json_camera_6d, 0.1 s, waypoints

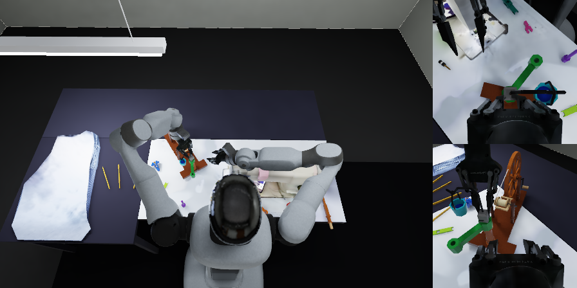R -35 66 1364, -57 -1 82, 61 -68 41, 48. L -150 72 1389, 24 65 72, -70 63 -34, 24. Camera 1427, 0 -50 -87
{"right": {"position": [-0.035, 0.066, 1.364], "rotation": [-0.553, -0.731, -0.398, 0.605, -0.682, 0.411], "gripper": 0.048}, "left": {"position": [-0.150, 0.072, 1.389], "rotation": [0.675, 0.419, -0.608, -0.697, 0.631, -0.339], "gripper": 0.024}}

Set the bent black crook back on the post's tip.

{"right": {"position": [-0.035, 0.066, 1.364], "rotation": [-0.561, -0.724, -0.402, 0.603, -0.690, 0.400], "gripper": 0.048}, "left": {"position": [-0.149, 0.071, 1.389], "rotation": [0.521, 0.530, -0.669, -0.832, 0.490, -0.260], "gripper": 0.000}}
